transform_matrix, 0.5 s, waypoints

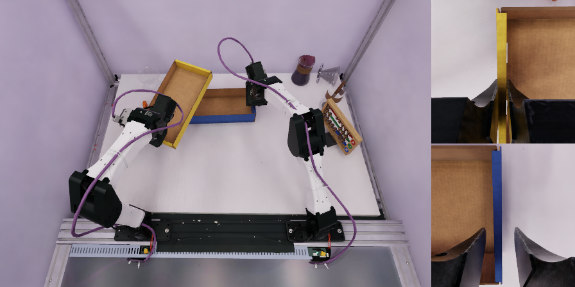R 540 -123 57, 56 1 -83, 3 -100 1, 34. L 295 266 165, 42 45 -79, 88 -41 23, 8. Camera -179 25 966, 49 2 -87, 1 -100 -2
right matrix: 0.825 0.031 0.564 0.540 0.032 -0.999 0.008 -0.123 0.564 0.011 -0.826 0.057; gripper: 0.034
left matrix: 0.219 0.883 0.416 0.295 0.791 -0.410 0.454 0.266 0.571 0.229 -0.788 0.165; gripper: 0.008

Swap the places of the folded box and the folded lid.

right matrix: 0.807 0.039 0.589 0.545 0.033 -0.999 0.021 -0.120 0.590 0.002 -0.808 0.026; gripper: 0.035
left matrix: 0.219 0.882 0.418 0.294 0.791 -0.411 0.452 0.266 0.571 0.232 -0.788 0.166; gripper: 0.000
